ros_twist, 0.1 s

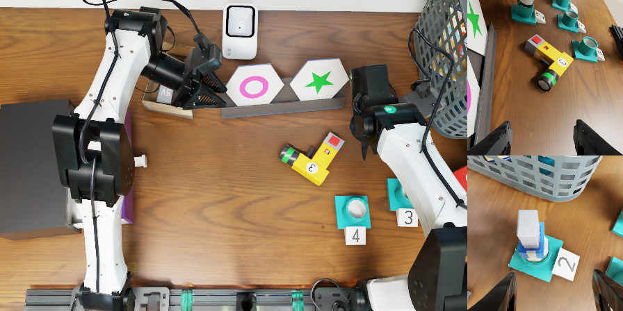R 357 -326 164, 34 -65 -68, -88 -47 1, 49. L 401 50 188, -20 -85 -48, -95 5 30, 42. Camera 26 34 900, 33 -2 -94, 0 -100 2

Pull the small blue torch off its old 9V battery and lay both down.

right_twist: {linear: {x: 0.034, y: -0.011, z: -0.024}, angular: {x: -0.03, y: -0.07, z: 0.01}}
right_gripper: {position: 0.048}
left_twist: {linear: {x: 0.000, y: 0.000, z: 0.000}, angular: {x: 0.00, y: 0.00, z: 0.00}}
left_gripper: {position: 0.042}
